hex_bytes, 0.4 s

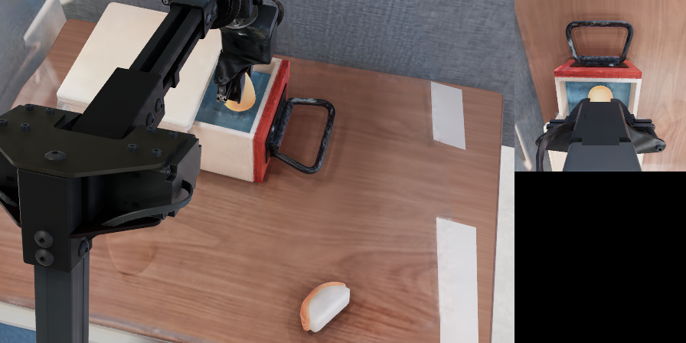R -21 506 429, 0 100 2, -27 2 -96, 25. Camera 612, 0 85 53, 100 0 0

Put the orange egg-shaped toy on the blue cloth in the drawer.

8007FC87A7F5800800FFF
